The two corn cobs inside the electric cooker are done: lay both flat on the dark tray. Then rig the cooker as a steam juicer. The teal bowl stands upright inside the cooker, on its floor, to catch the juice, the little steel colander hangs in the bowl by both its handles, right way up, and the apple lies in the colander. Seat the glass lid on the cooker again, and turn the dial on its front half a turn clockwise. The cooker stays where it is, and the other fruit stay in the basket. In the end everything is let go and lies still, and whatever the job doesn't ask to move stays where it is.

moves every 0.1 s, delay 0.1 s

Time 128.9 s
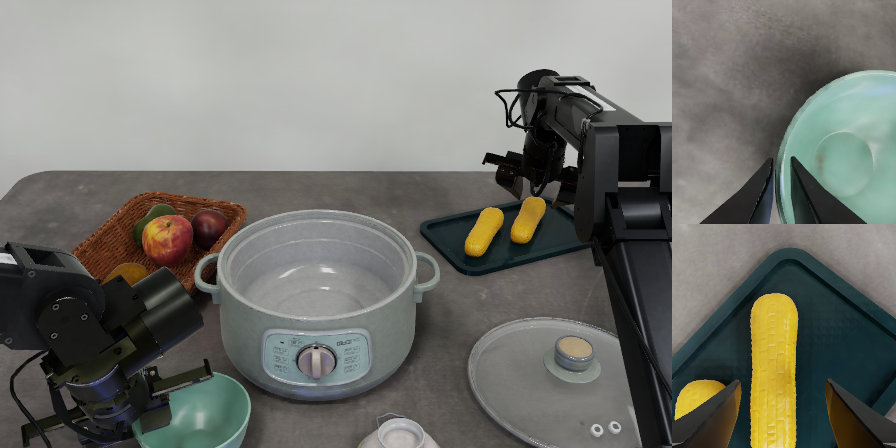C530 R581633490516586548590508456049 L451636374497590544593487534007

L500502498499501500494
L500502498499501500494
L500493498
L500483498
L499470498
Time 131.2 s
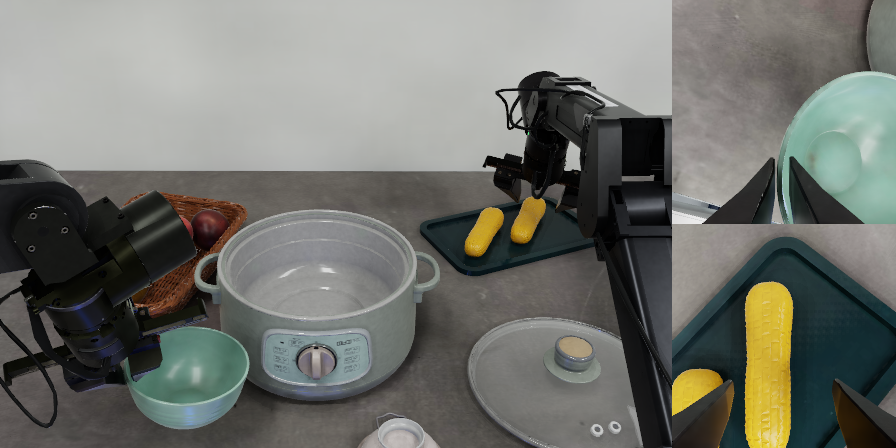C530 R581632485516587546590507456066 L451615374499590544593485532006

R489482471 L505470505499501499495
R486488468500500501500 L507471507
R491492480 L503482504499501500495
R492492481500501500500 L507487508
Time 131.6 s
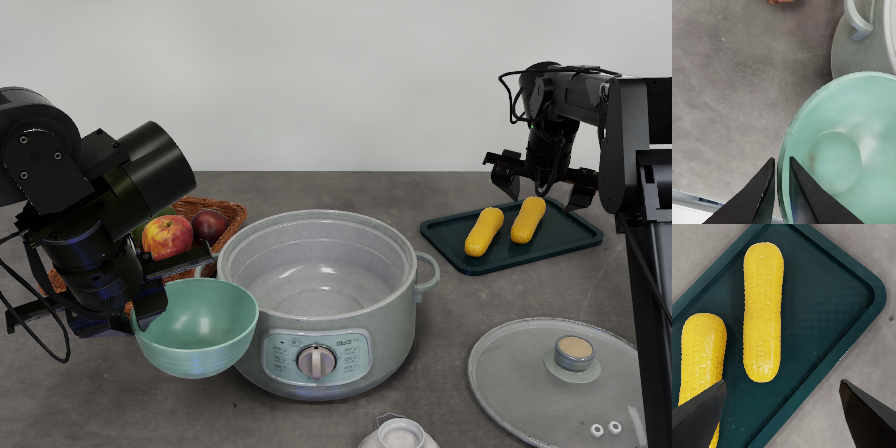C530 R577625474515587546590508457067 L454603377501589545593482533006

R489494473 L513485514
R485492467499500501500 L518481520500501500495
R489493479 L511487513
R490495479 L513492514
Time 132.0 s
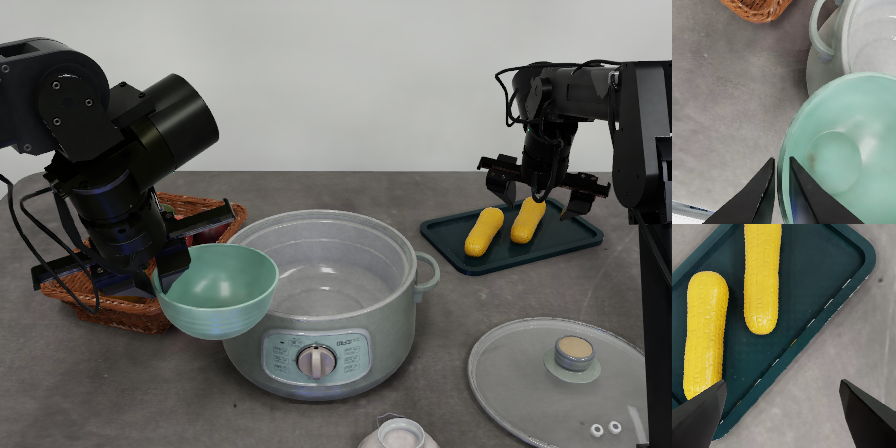C530 R573623463514588545590507457067 L459597384502589545593482532006

R487496472499501500500 L517492519
R484493468 L521491524499501500495
R489495478 L514494516
R490497477499501500500 L515497516
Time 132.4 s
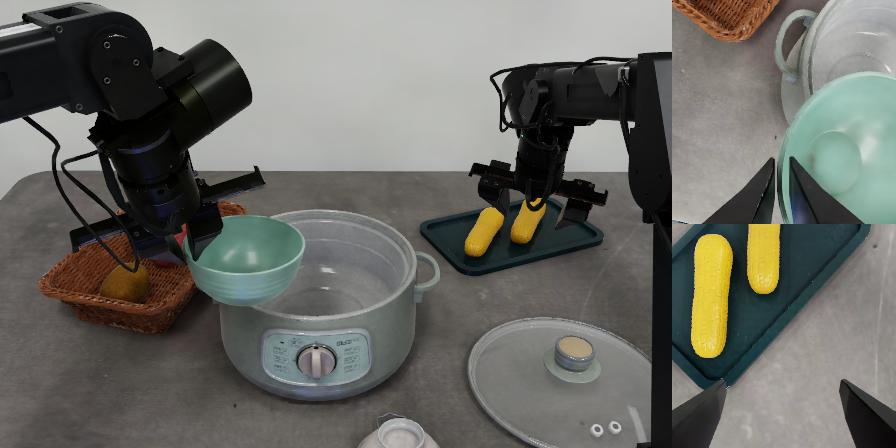C530 R568621453514589544590507457067 L466594392502590544593482532006

R487498471 L519498521
R484495466499501501500 L523498526
R489496476 L516499517
R490498476498502500500 L515502516499500501495
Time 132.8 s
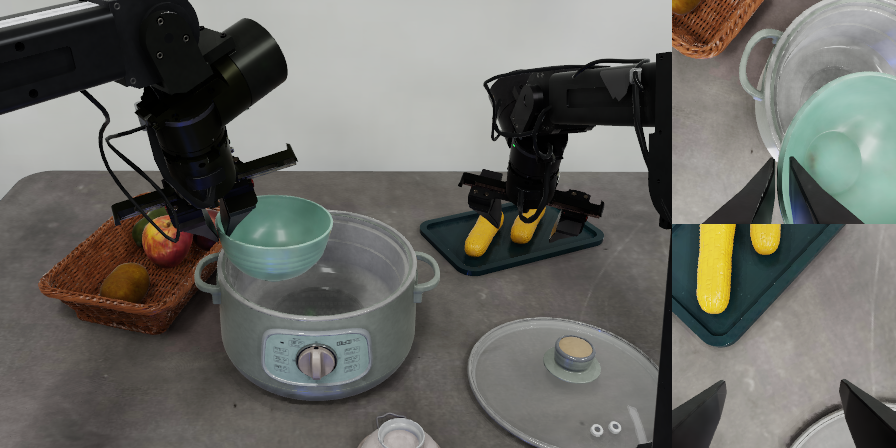C530 R563619442514589543590507457067 L473592400502590544593482532006

R487499470 L518503520
R483498465498501500500 L521505525
R490497476 L514504517498501501495
R490498476498502500500 L510504511
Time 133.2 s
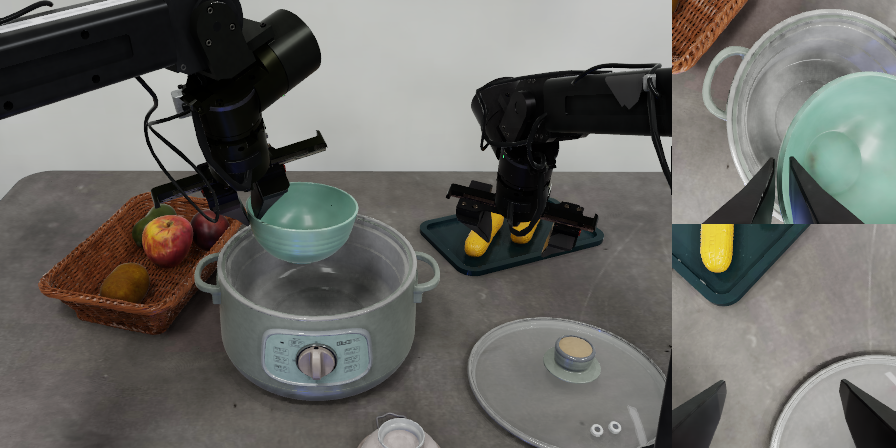C530 R557618432514590541590506457067 L479593409502590544593482533006

R488499470 L509505509
R484499464 L510506511498500502495
R490499475499501500500 L507505508
R490499476498502500500 L502505503
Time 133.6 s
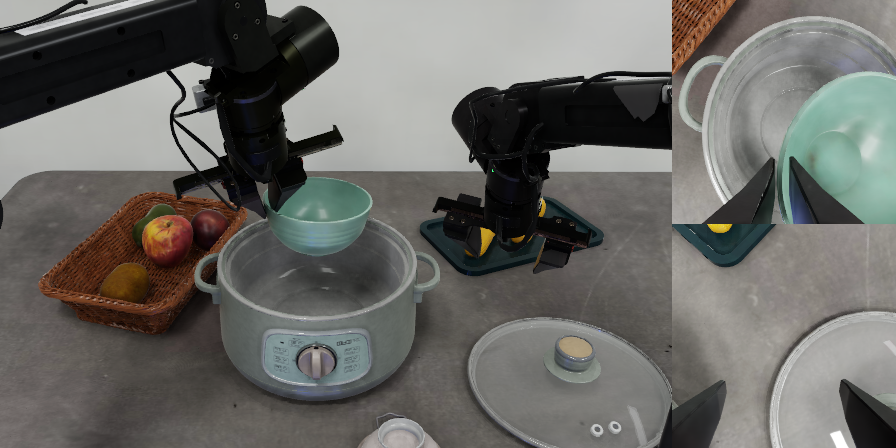C530 R552618421514591540590505457067 L483593413501591542593483533006

R487499470 L499503500
R484499464498501500500 L499503500
R491500475 L500503500
R491500476498502499500 L500503499
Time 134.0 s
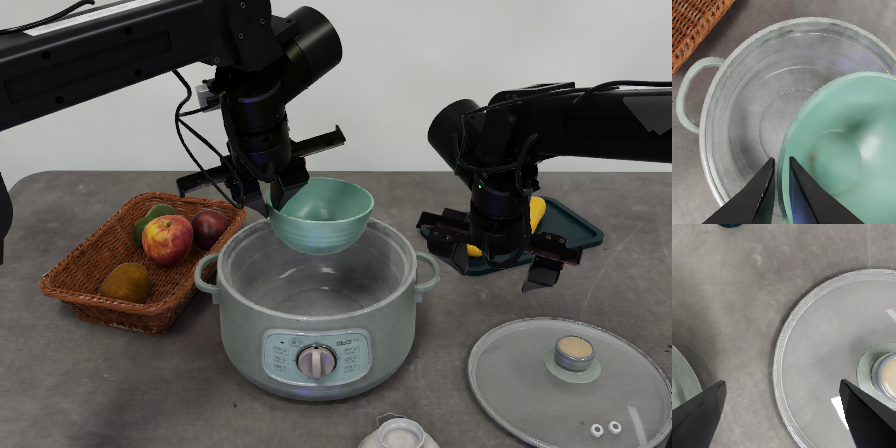C530 R546617410513591538590505457067 L483594413501591542593483533006

R487500471498502499500 L500503499
R484500465498502499500 L500502499
R492501475499503499500
R492501475499503499500
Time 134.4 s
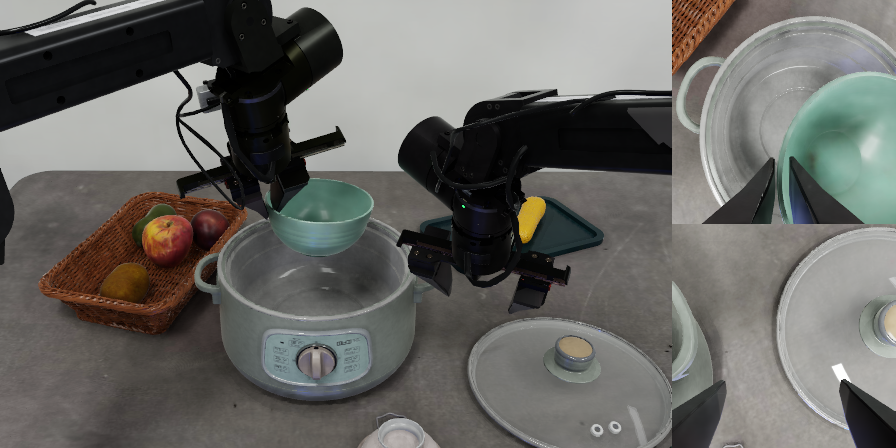C530 R540617400514592536590503457067 L483594413501591542593484533006

R488501471498502499500
R485501466498502499500
R492501476499503499500
R492501477499503499500
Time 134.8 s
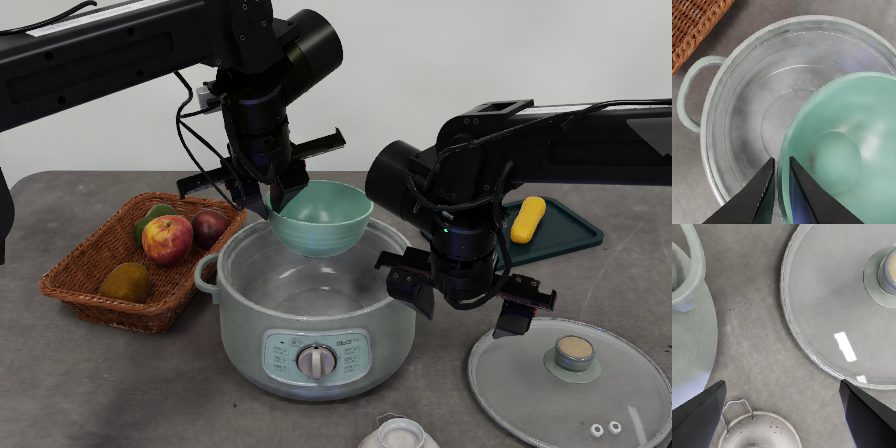C530 R534617389514593535590503457067 L483594413501591542593484533006

R488502472
R485503467498502499500
R492502477498503499500
R491503480498503499500
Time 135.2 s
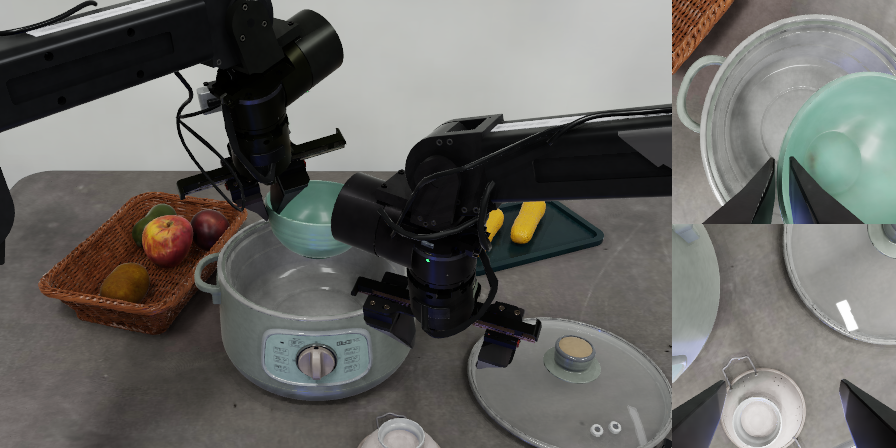C530 R528618379514593533590502457067 L483594413501591542593484533006

R487504479
R487505478
R490504482498502499500
R493503486
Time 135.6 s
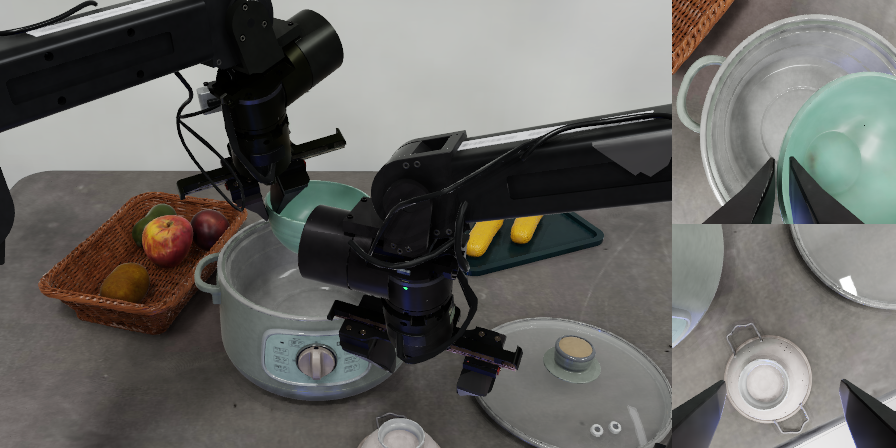C530 R522620372514594532590501456067 L483594413501591542593484533006

R495504489
R497504491
R497504493
R497503495
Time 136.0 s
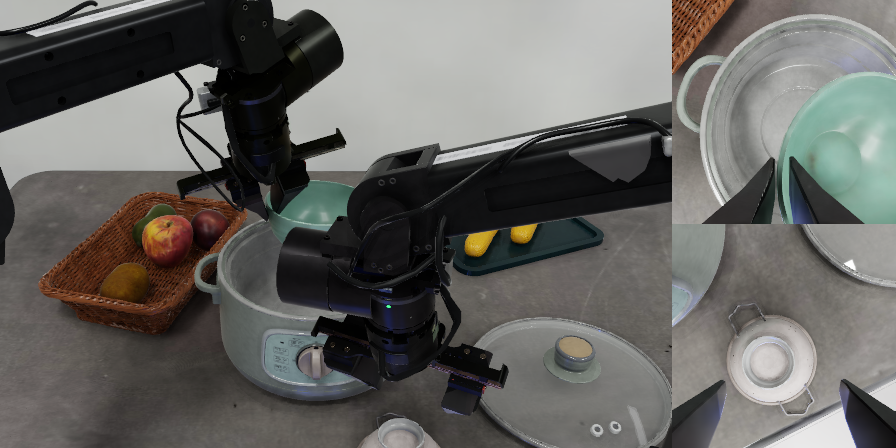C530 R519621369515594531590500456067 L483594412501591542593484533006

R497503495
R497503495
R497503495498501499500
R499502497
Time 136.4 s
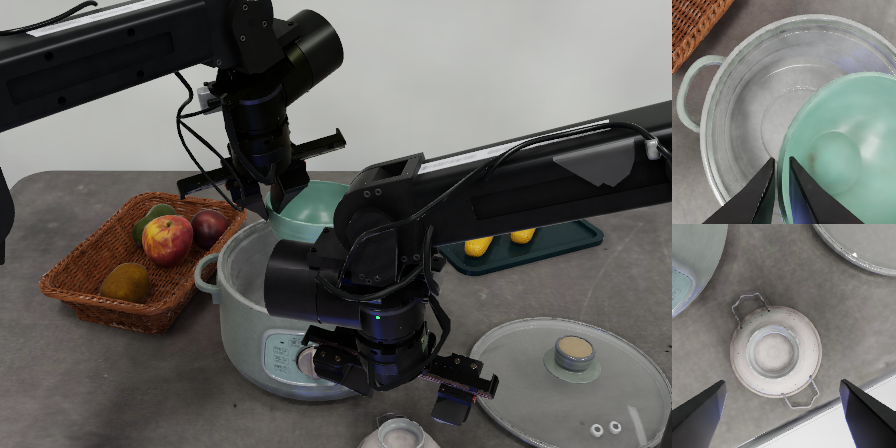C530 R517623368515594531590500456067 L483594412501591542593484533006

R502501497
R504500498
R504500498
R504500498
R504500498
R504500499
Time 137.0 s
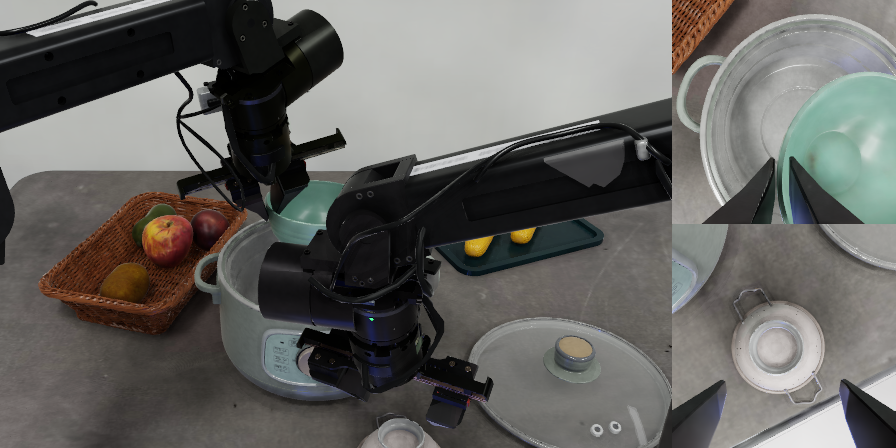C530 R516623367515594530589500455067 L483594412501591542593484533006

R503500499
hold
hold
hold
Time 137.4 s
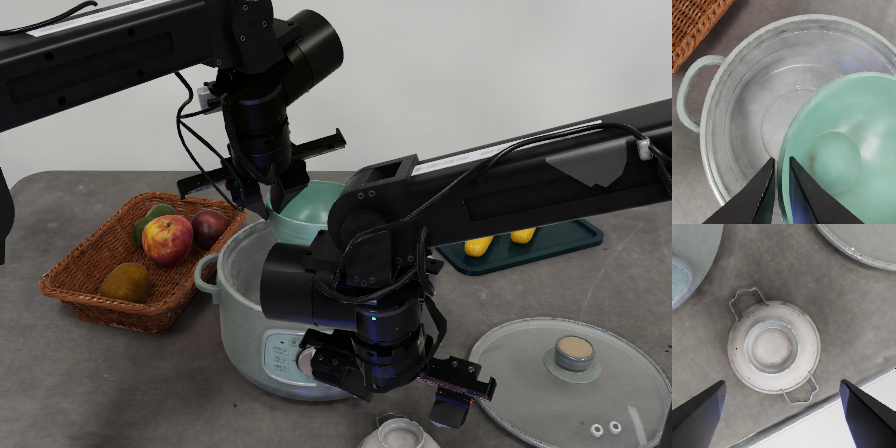C530 R517623367516594530589499455067 L483594412501591542593484533006

hold
L500513504
L500527508
L501533512
L502531514
L503529513502500498495
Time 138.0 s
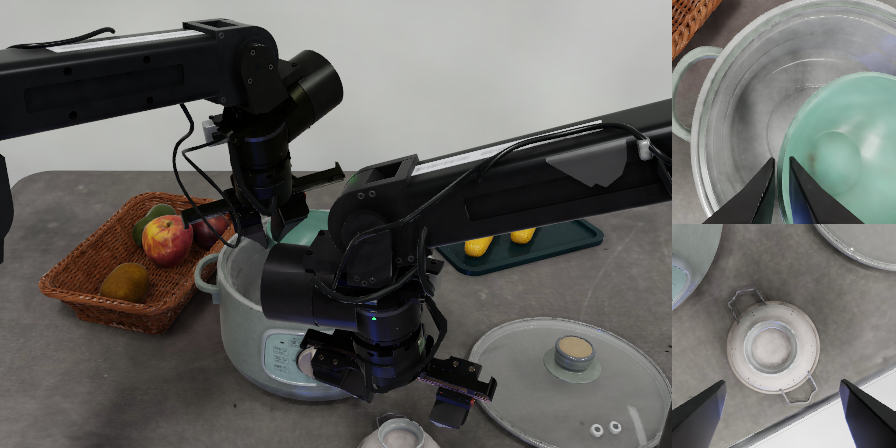C530 R517623367516594530589499455067 L482607415499592540593486533006

L503523510502500498495
L503520508
L502516506
L501513504
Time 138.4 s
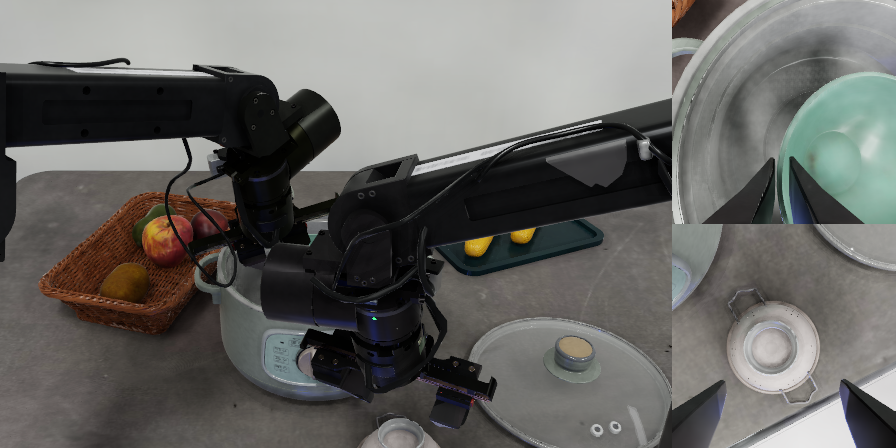C530 R517623367516594530589499455067 L482617417500591541593485533006

L501512503
L501512503
L501506503
L501501503
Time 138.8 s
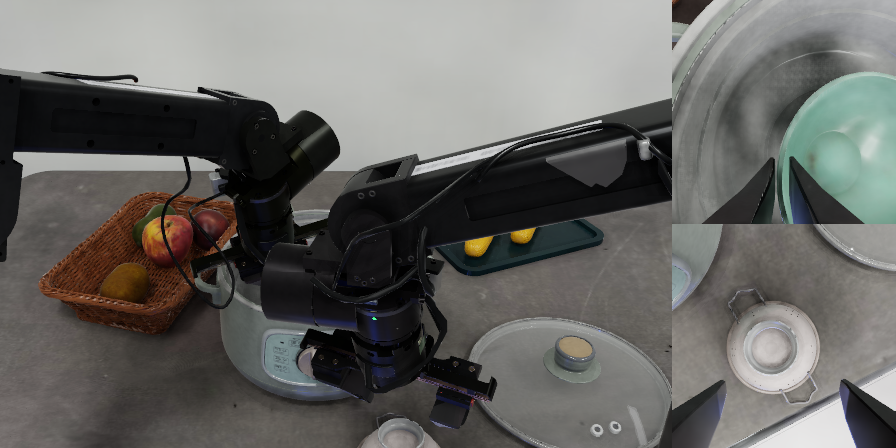C530 R517623367516594530589499455067 L482621417500591541593485533006

L500499503501500499514
L500499502501500499513
L500499502501500500509
L500498501
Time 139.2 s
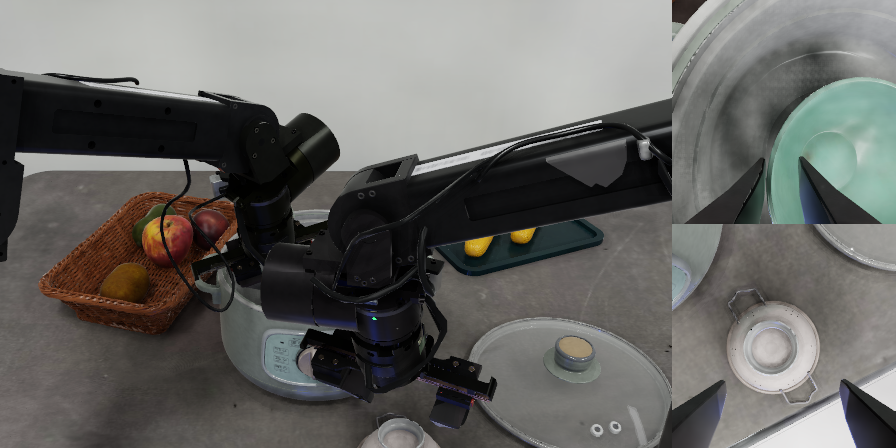C530 R517623367516594530589499455067 L483621417501591541593484533017

L500499501
hold
L499490499
L499481497
L499477495
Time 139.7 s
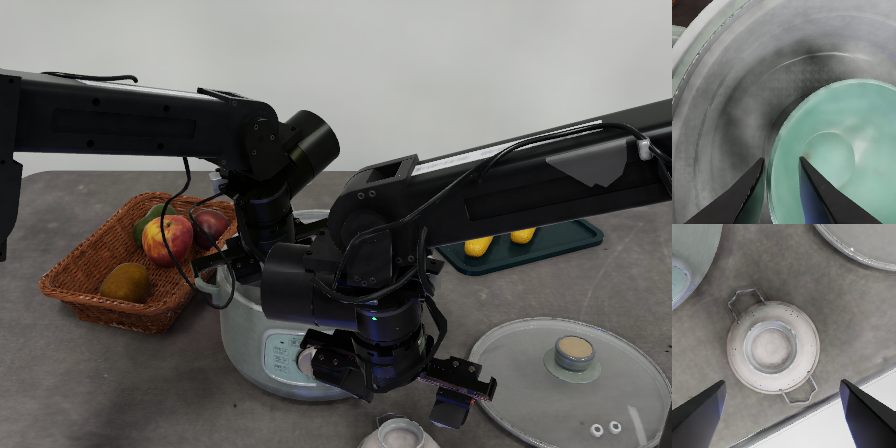C530 R517623367516594530589499455067 L483618417501591542593484533017

L499480494
L498490495
L498497497
L498500498
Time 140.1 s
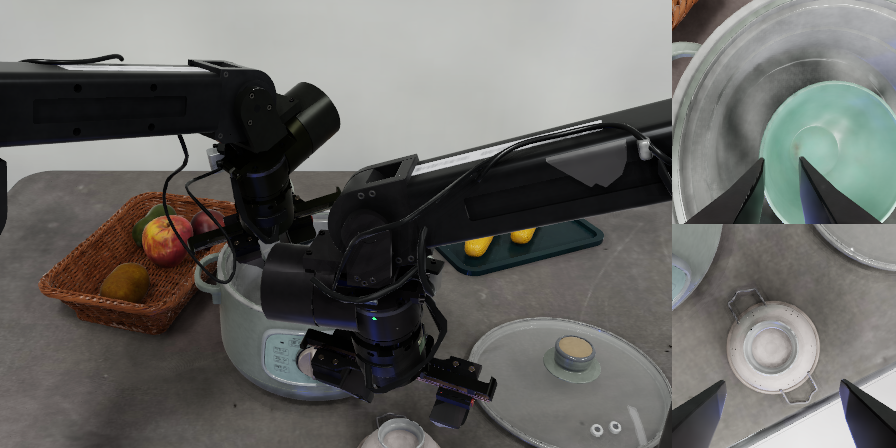C530 R517623367516594530589499455067 L483613416501591542593484532017

hold
hold
R500510507
R500519513
R499529514
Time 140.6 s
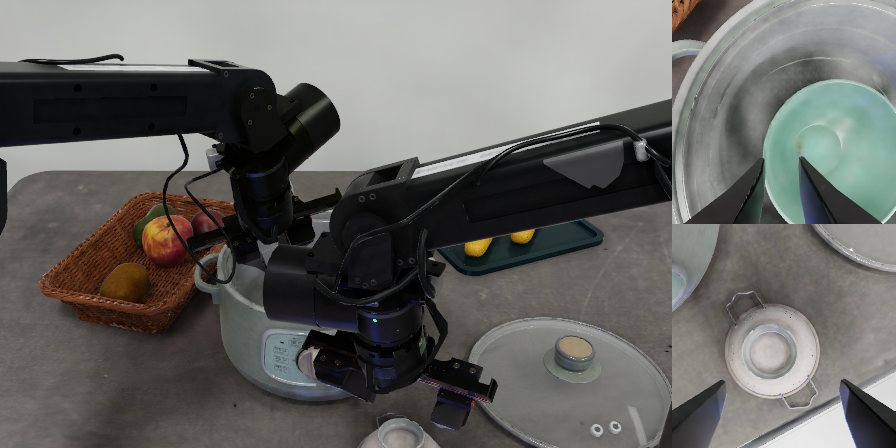C530 R518626369517594529588498453067 L483613416501591542593485532017

R498533513
R497526509
R496516506
R497511504
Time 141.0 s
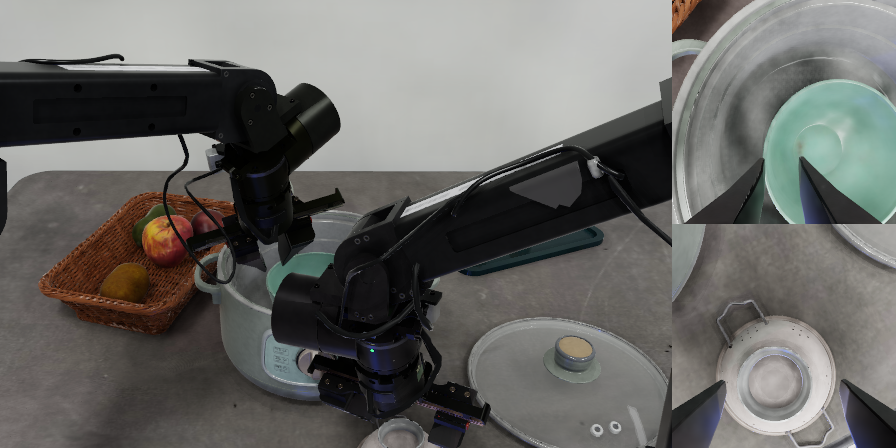C530 R518636372517594529589498454067 L482613416500591542593485532017

R499511503
R498507502500499501460
R498503501500499501460
R498501501500499501460
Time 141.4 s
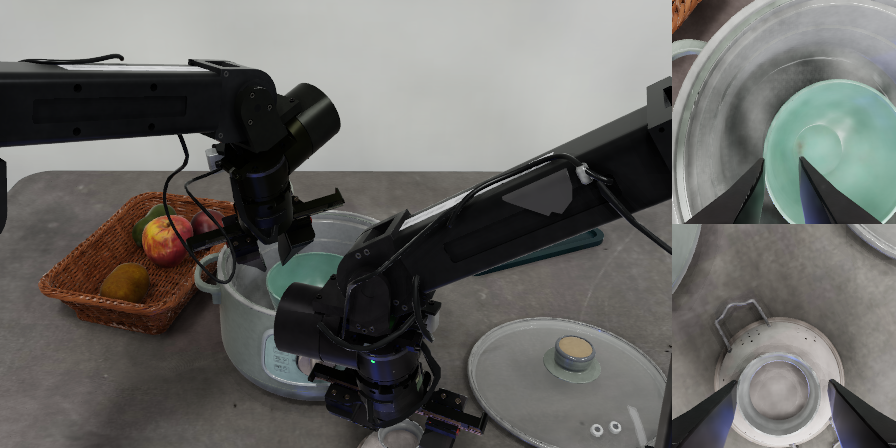C530 R518639373516594529589499454048 L482613416500591542593485532017

R499501500500499500460
R499501500500499500460
R499501500500499500460
R499487500
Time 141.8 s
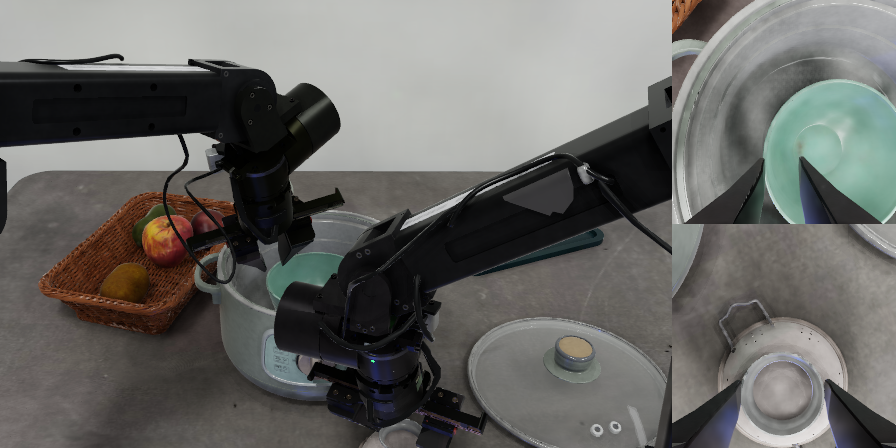C530 R518639373516594529589499454048 L482613416500591542593485532017

R499474500
R500466500
R501467499
R502480499
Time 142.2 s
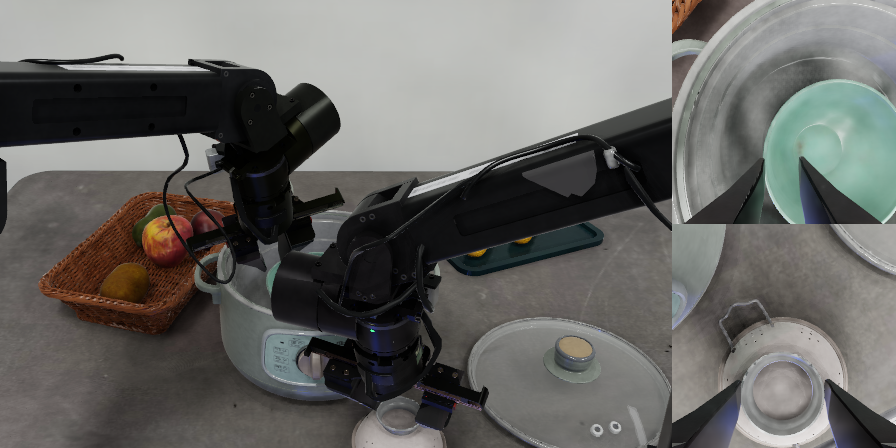C530 R517628373515594529589500455048 L482613416500591542593485532017

R502492499
R502498499
R500498500
hold
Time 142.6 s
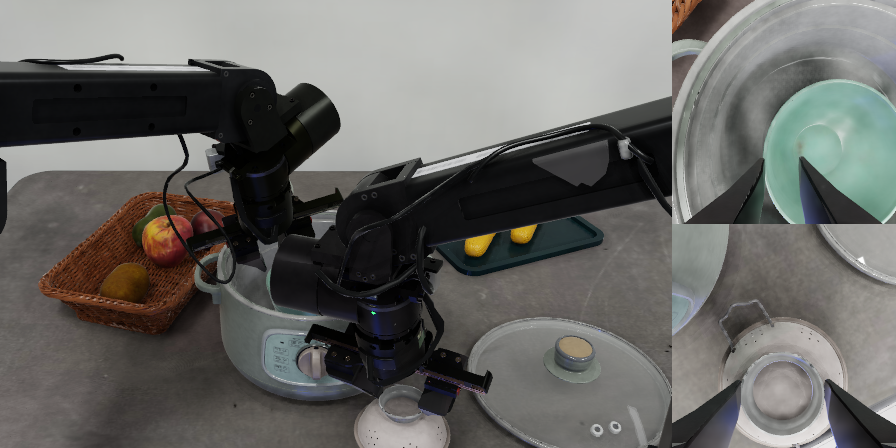C530 R518627373516594529589499455048 L482613416500591542593485532017

R500498500
hold
hold
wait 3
R501495498501501505490 L499496502500500497517
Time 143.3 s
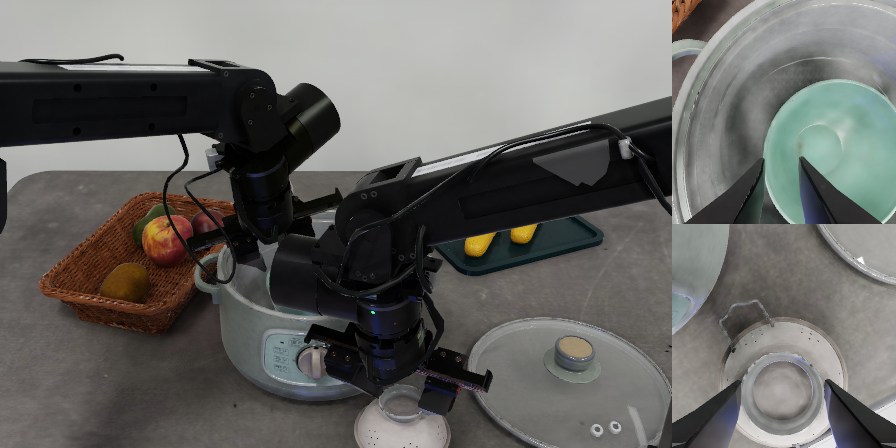C530 R518626373516594529589499455048 L482613416500591542593485532017

R502491495501501510490 L498491503500501494517
R502487493501502516490 L498488503500502492508
R501486491501502520490 L499488502499503492500
R500484493501503521490 L500487499499504491500
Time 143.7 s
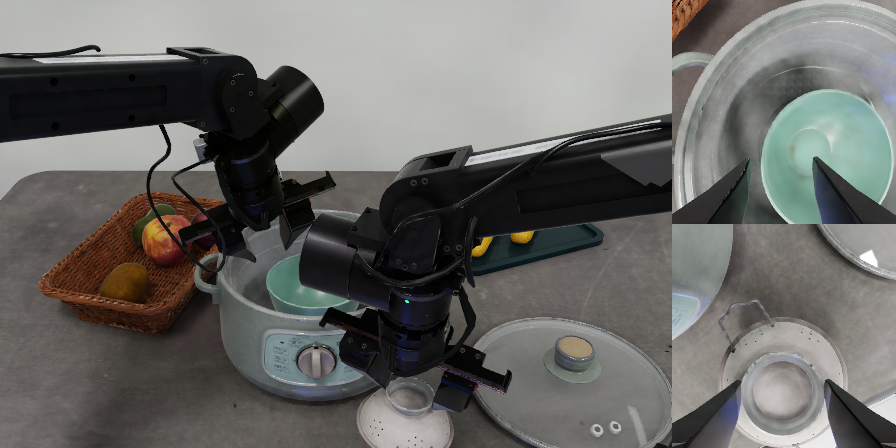C530 R520621371499595531587516454048 L481608417508590543592476532034

R498484495500503521490 L501484497500505490500
R496483498500503522490 L502482494500505489500
R496482499501502522490 L503483493500505489500
R494481502501502522490 L503483492501506489500
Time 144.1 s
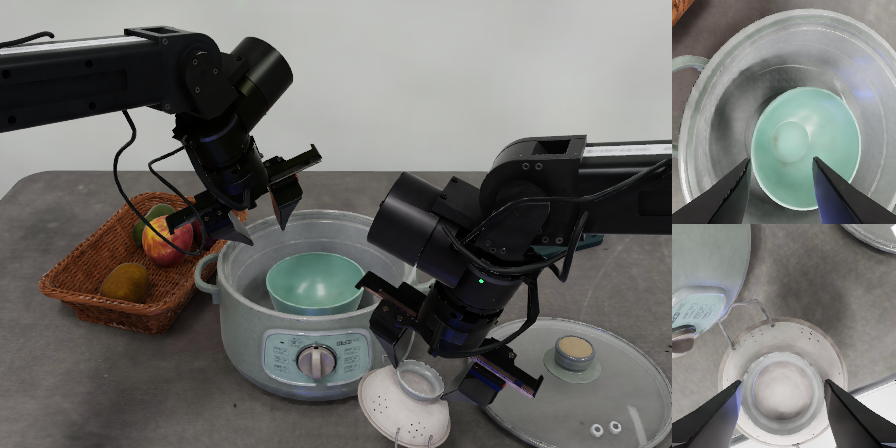C530 R521614369476591533578539451048 L481600415522588543589464528034

R492481504501501522490 L504483491501506489500
R491480507501501522490 L505483490501506489500
R490480508501500522490 L505484489502506490500
R489480510502500523490 L505484488502506490500
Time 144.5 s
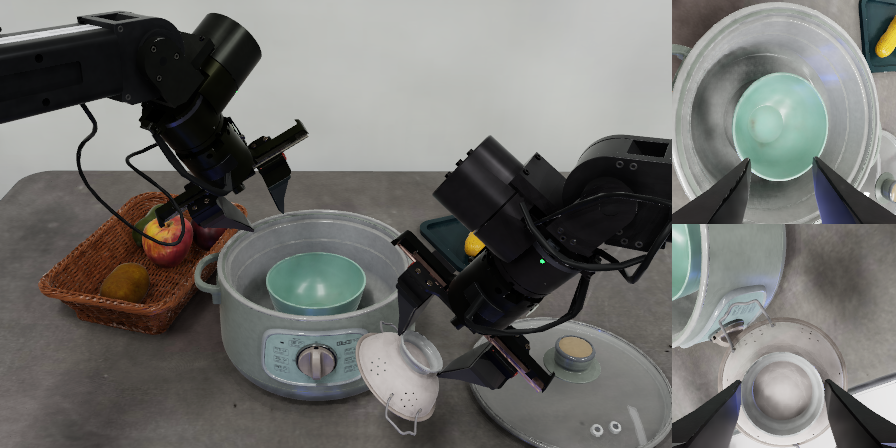C530 R520607372454581535563558448048 L482594411536583544585452522034

R487480511502500523490 L506483488502506489500
R486480513502500523490 L506483488502506489500
R486480514502499524490 L506483488502506489500
R486480515503499524490 L507483487503506490500
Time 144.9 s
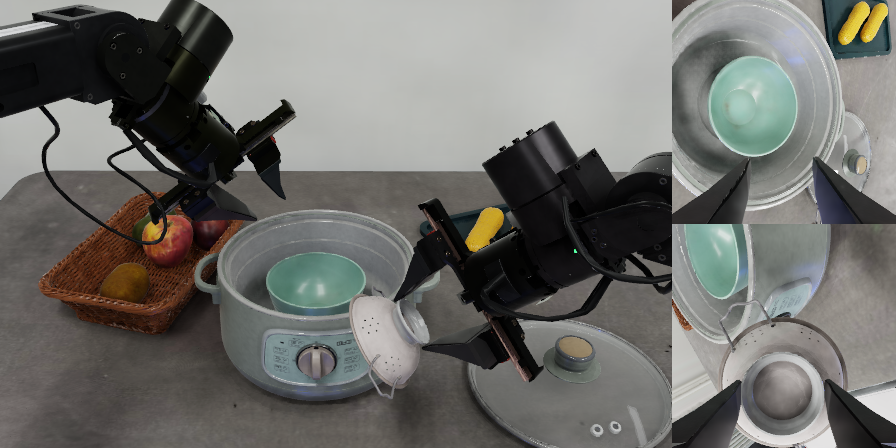C530 R518602376435567537544572447048 L483587406549576544579440516034

R486479515503499524490 L507484487503506490500
R486478516503500524490 L508484487503506489500
R486478516504500525490 L509484486502506489500
R486479516504500525490 L509483486502506489500
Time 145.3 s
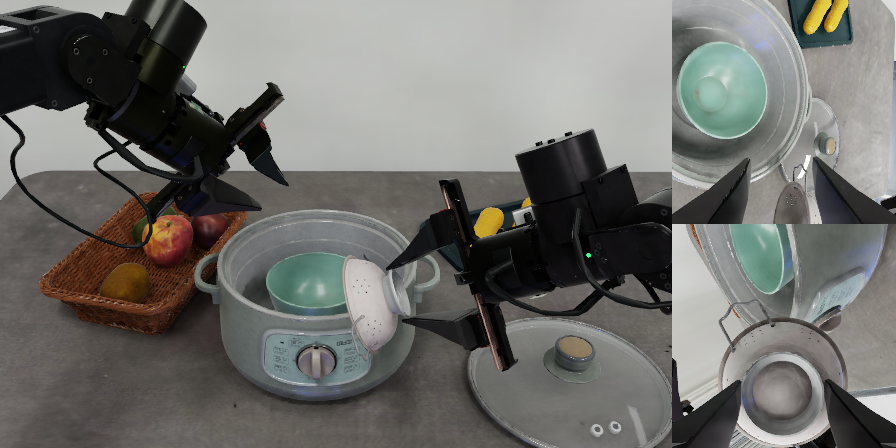C530 R514598382422547540522582447048 L485581402560567543571431509034

R487478517504499525490 L510484486502506489500
R487478517504499525490 L511484486503506489500
R488478515505499523490 L511486486503505489500
R492480509505499517490 L509490491502504492500
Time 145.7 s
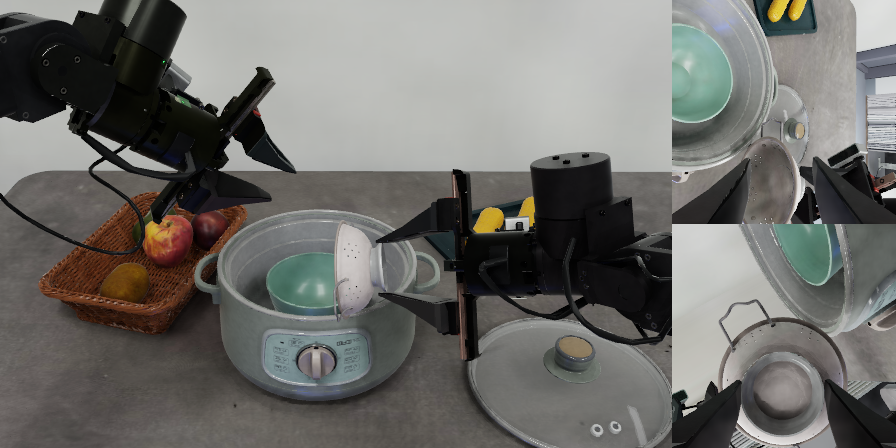C530 R510595389413525542498584446048 L488575396570558542563422502034

R494481508505499515490 L508493494501503494500
R494485507504499514490 L507495495501503495500
R494487506504499513490 L506495495501503495500
R495486505504498512490 L506495496501503496500
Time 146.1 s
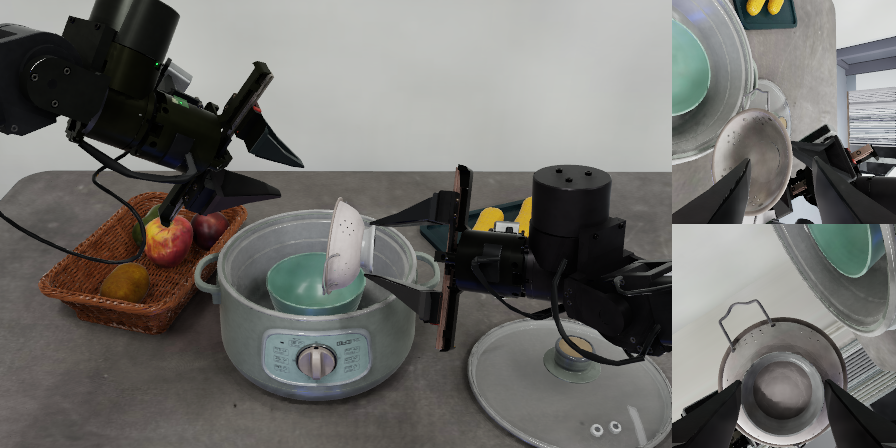C530 R508593393411512544485584447048 L490574395574553541558419500034

R496487503504498508490 L505497497501503497500
R496488502504498508490 L506497496501503497500
R496489502504498509490 L507496495501503496500
R496489503504499510490 L508495494501503495500
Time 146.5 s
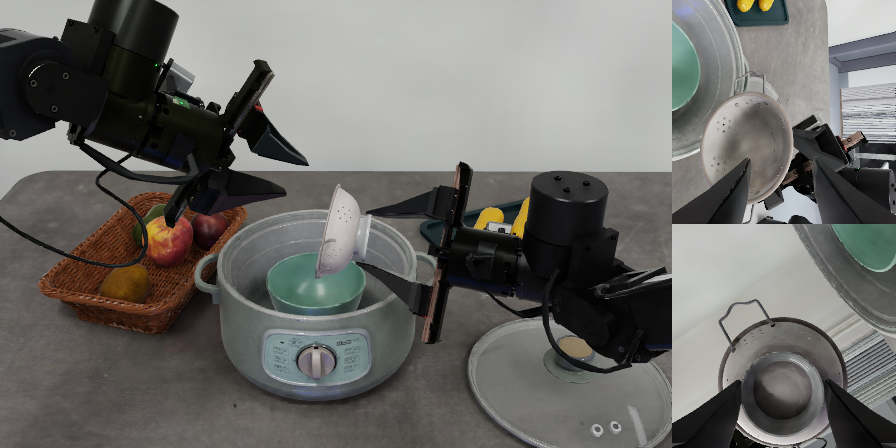C530 R507592395411504545477582448048 L491573394576551540556417499034

R498488501504499508490 L506496496501502496500
R499489498504498505490 L504498498501502497500
R499492497504498502490 L502499499
R499494497503498502490 L502499499
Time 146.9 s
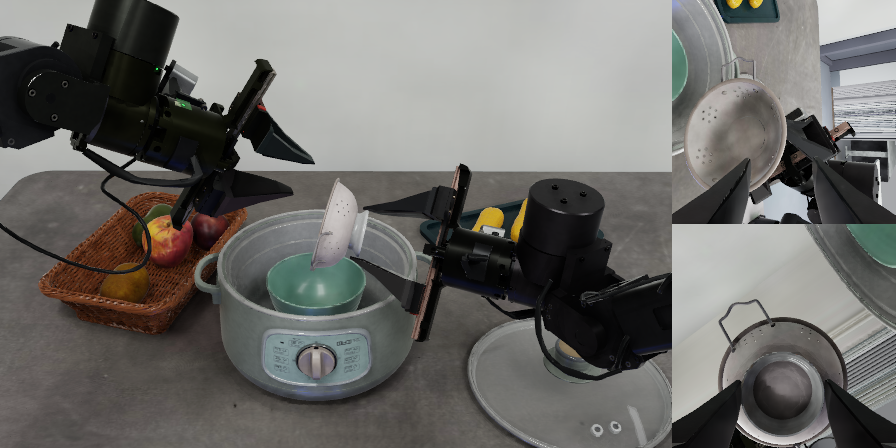C530 R506591396411499545473581448048 L492572393578549540554416498034

R499494497503498501490 L502498499
R499494497503498501490 L502498499
R499496497502498501490
R500497498
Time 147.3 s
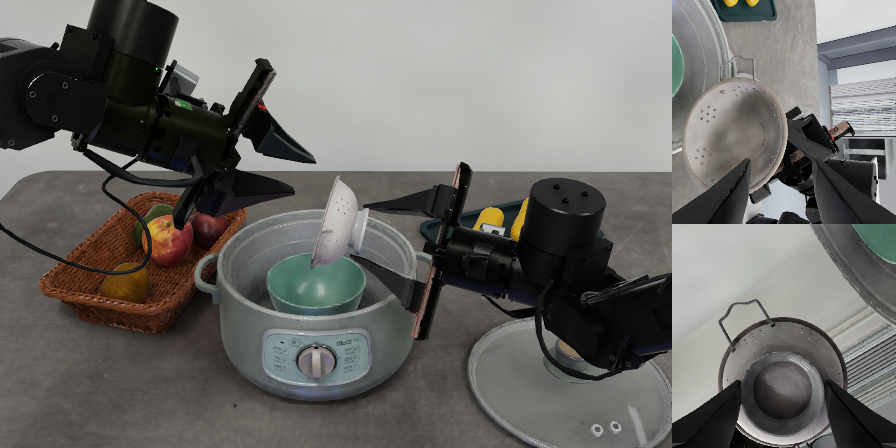C530 R506590396410498544473581449048 L493572393579548540553415497034

R500498499
hold
hold
L504502505499503498500
L509505511498506496500
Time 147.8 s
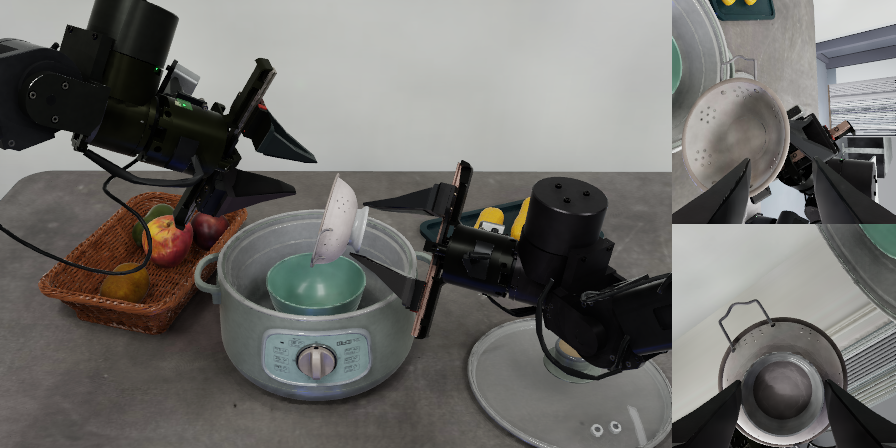C530 R506589396410497544473582449048 L493572394580547539552414497034

L515507510498506497500
L516506505499503498500
L514503502
L511502502
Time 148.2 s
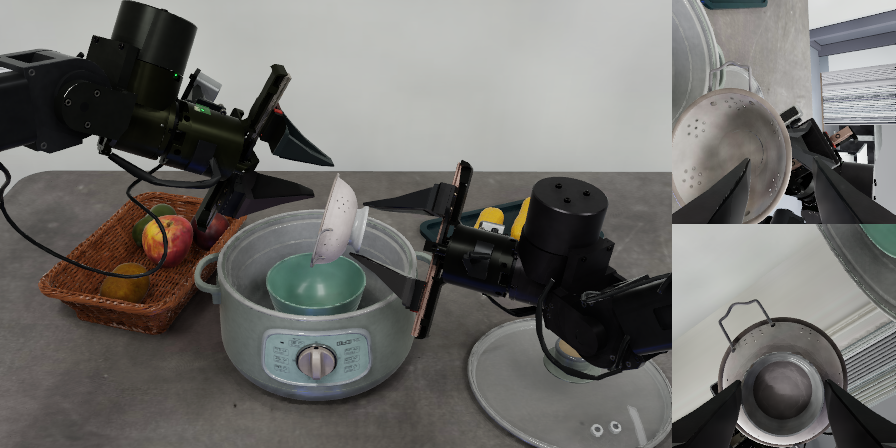C530 R506589396410497544473582449048 L498574396583545533549413496034

L509504503
L508504503
L506503502
L506503502
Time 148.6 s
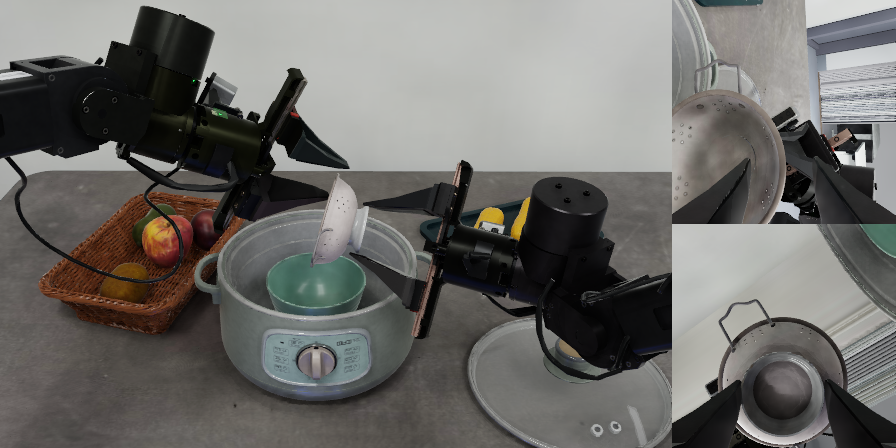C530 R506589396410497544473582449048 L501575397583544533548413496034

L507503502
L506503502
L503501502500500500466
L502500501500500500466
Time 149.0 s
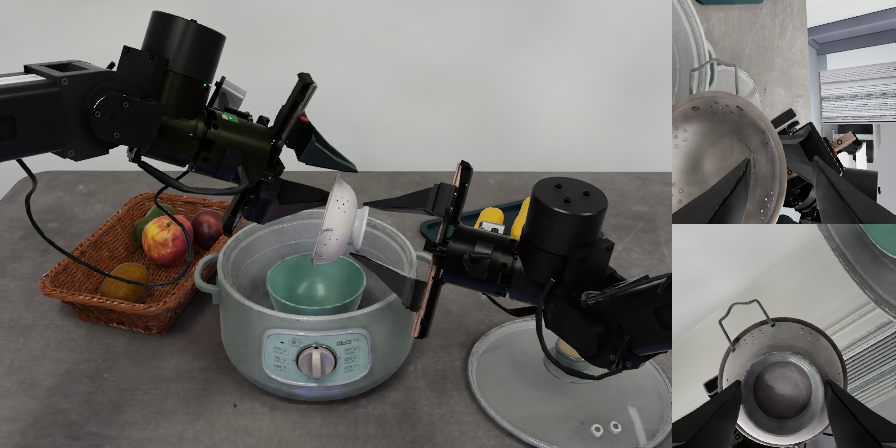C530 R506589396410497544473582449048 L503577397583545533549413496019

L501500501500500500482
L501499501500500500493
L501499501500500500493
L501499501500500500493
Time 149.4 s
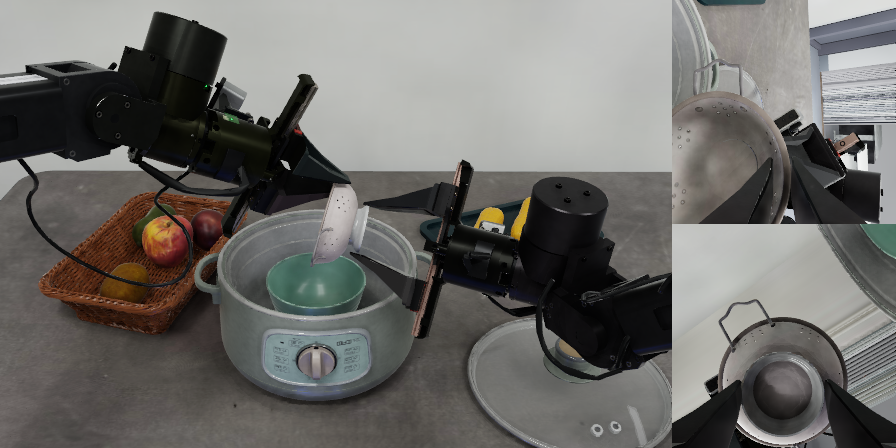C530 R506589396410497544473582449048 L502577398583545533549413496008

hold
hold
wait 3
R500500499500500500518
R500500499500500500518
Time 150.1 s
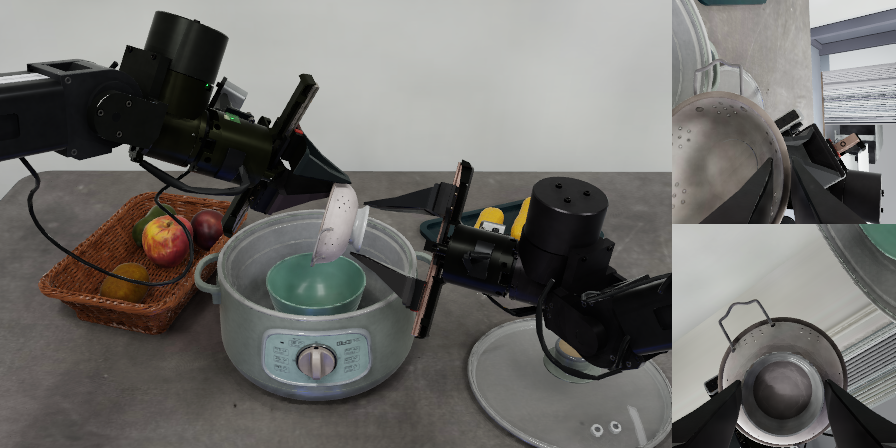C530 R506589396410497544473582449050 L503577398583546533549413496008

R500500500500500500515
hold
R501501502
R501500502
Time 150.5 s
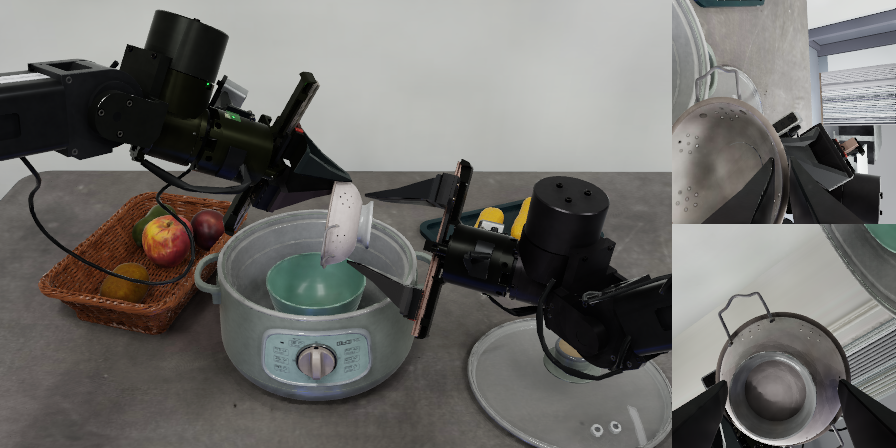C530 R506589395410497543473582449065 L503577398583545534549413496006

hold
R512501495 L495502500500500502495
R523502490500501499500 L489503501501501505495
R527506488502499491500 L488505502502501508495
R525509488503498484500 L490507501503501510495
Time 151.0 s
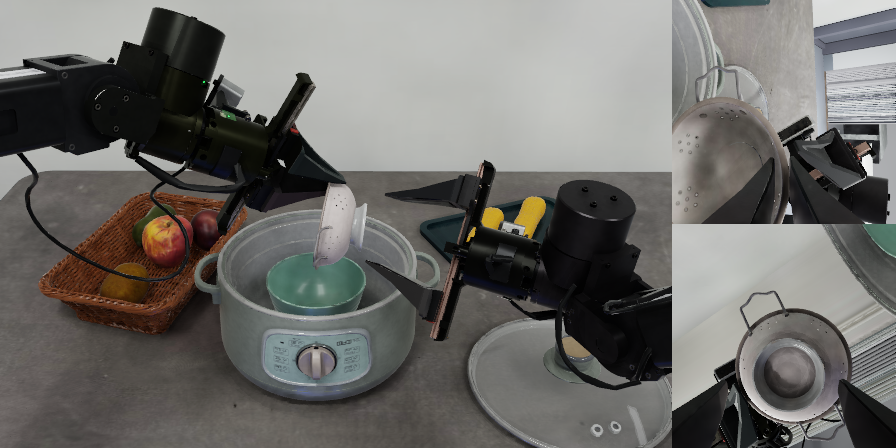C530 R514588393411497545474584453065 L500577398581548533553415495006

R522515491503498480500 L493511502504501513495
R519516493504498479500 L495514503504501515495
R519517494505498478500 L497515502504502515495
R520516495506498478500 L498516502505502515495
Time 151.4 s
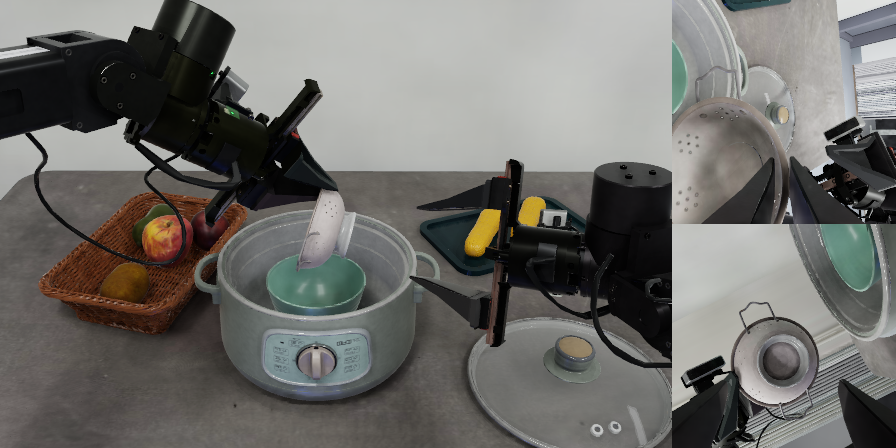C530 R522592391412517545496591458065 L499580398574559532565425491006

R520516495506498478500 L499515503505502515495
R520516495506498478500 L499515504505502516495
R520515495506498478500 L498515504505501516495
R521515496506499478500 L498515504505501515495
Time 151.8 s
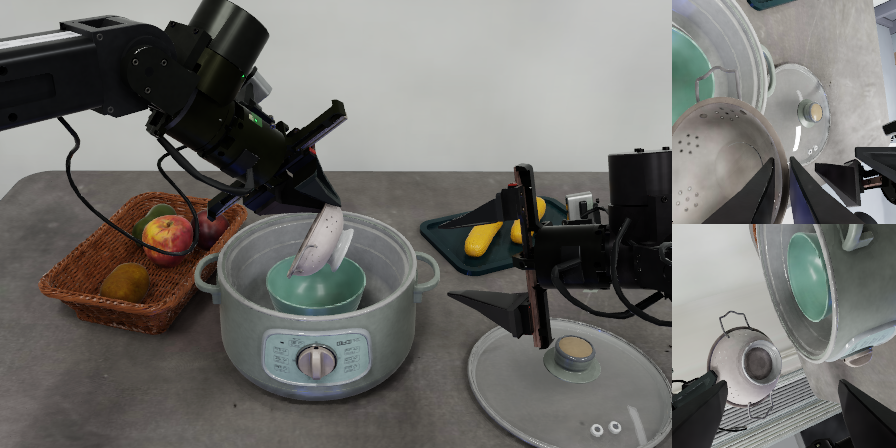C530 R529596390418536545521591465065 L500585399563570534577438485006

R521515497506499478500 L498515505505501515495
R521515497506499478500 L498514505505502515495
R522515498506499478500 L498514505505502516495
R522515499506499478500 L498514505505501516495
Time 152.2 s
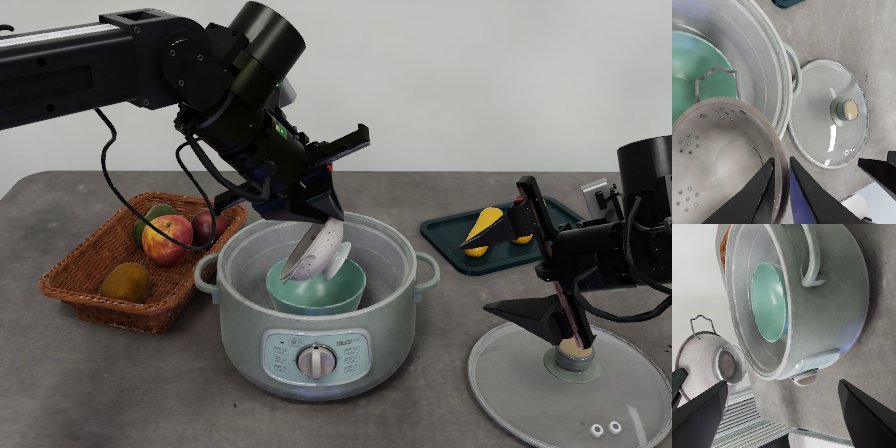C530 R537601389430552548545585473065 L501589400551578536586453479006

R522514499506499478500 L497515505505501516495
R522514499506499478500 L496514505505501516495
R523514499506499478500 L496514505505500516495
R522513499506499478500 L497513505505500516495
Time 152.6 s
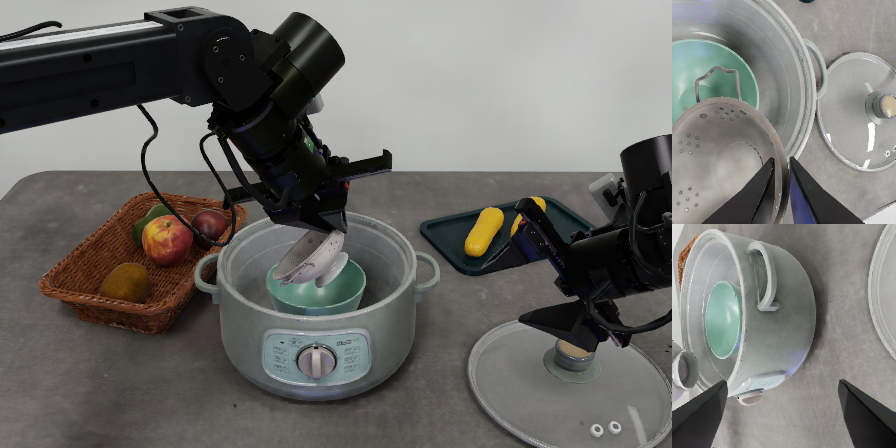C530 R545606389445565553566572479065 L502593402537584539592470475006

R522512499506499478500 L496513505504500516495
R522513500506499478500 L495513505504500517495
R522514500506499478500 L495513505505500517495
R522515499505499478500 L495512505505500517495
